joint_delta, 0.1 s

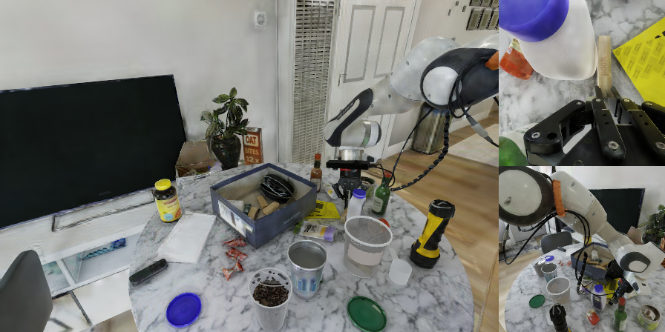R joints -17 58 -14 -80 26 110 39, 546 -228 24, -28 38 -88, 96 19 -22, 15. Camera 229 528 591, 68 -58 -45, -66 -75 -5

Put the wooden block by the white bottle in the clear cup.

R497502498522497480507486
